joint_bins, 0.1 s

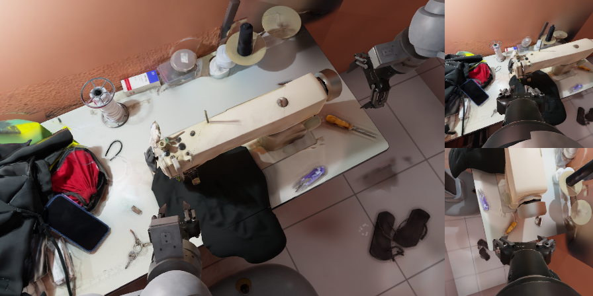R joints -135 -38 65 74 35 -7 -49, 543 -437 135, 16 7 -98, 98 -8 16, 101. L joints 135 51 -78 -137 -140 -12 -65, 398 99 212, 58 -6 -81, -17 -98 -5, 38. Camera 271 37 878, 30 -11 -95, -34 -94 0

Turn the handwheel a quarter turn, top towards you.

132 123 128 131 125 127 127 255 128 128 128 128 128 128 128 96
